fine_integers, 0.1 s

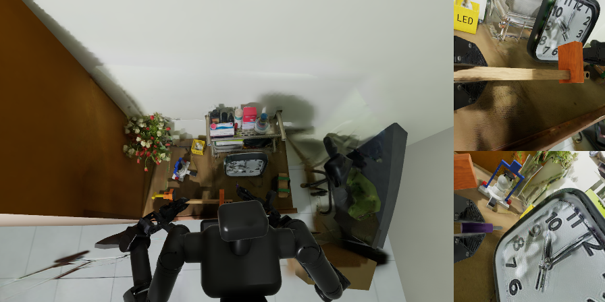R 253 -40 136, 69 61 -39, 27 -72 -64, 13. L 203 260 128, 50 -66 -56, -71 5 -70, 18. Camera 72 40 1344, 33 -1 -94, -4 -100 0
25334,-3987,13558,-21358,444,-10361,1343,20258,26022,12831,-15693,22492,-14456,1809

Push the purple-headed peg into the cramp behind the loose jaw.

23707,-4861,15506,-19196,3000,-9702,0,20235,26021,12815,-15707,22502,-14456,0
